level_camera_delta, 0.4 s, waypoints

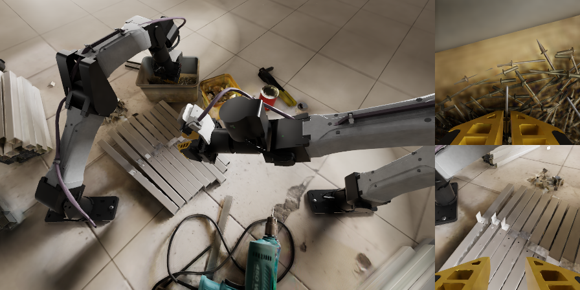R -81 377 209, -89 40 21, 23 0 97, 26. L -185 517 581, 5 97 24, 97 0 -23, 4. Camera 559, 1 88 47, 100 -1 0

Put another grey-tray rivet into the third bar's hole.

R500500500500500500501 L497426492512500495496
